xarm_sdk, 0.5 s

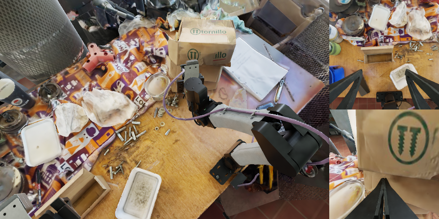R 379 -339 164, 78 -57 -27, -58 -81 4, 0. L 272 266 306, 46 -2 -89, -2 -100 2, 90. Camera 146 3 794, 25 -24 -94, -69 -72 0
right.set_servo_cartesian([379.4, -338.6, 163.8, 170.8, -74.2, -26.7])
right.set_gripper_position(0)
left.set_servo_cartesian([272.0, 266.5, 305.5, 179.0, -27.5, -0.5])
left.set_gripper_position(850)

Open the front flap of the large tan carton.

right.set_servo_cartesian([392.5, -339.8, 268.2, 178.8, -73.5, -34.1])
